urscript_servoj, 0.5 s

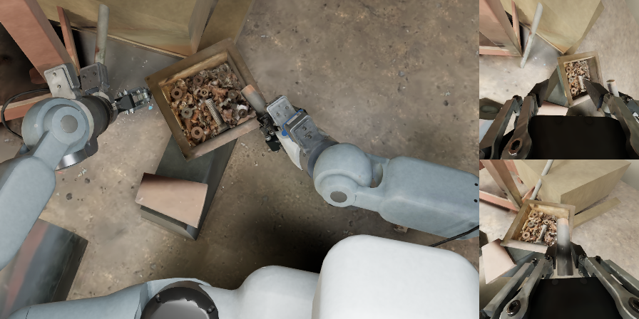R joints -12 69 -57 108 78 -37 47, 421 172 313, 50 50 -71, 76 -64 8, 27. L joints 139 -18 -91 -118 -132 35 -34, 379 413 372, 48 -17 -86, 37 -85 37, 68. Camera -2 139 1686, 23 4 -97, 19 -98 0
servoj([-0.2127, 1.2068, -0.9957, 1.8797, 1.3653, -0.6467, 0.8151]) # right
rq_move(187) # right
servoj([2.4311, -0.3164, -1.5911, -2.0676, -2.3016, 0.6083, -0.5889]) # left
rq_move(84) # left

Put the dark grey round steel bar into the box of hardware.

servoj([-0.0069, 1.3607, -1.1642, 1.6193, 1.3311, -0.5708, 0.5051]) # right
rq_move(255) # right
rq_move(82) # left
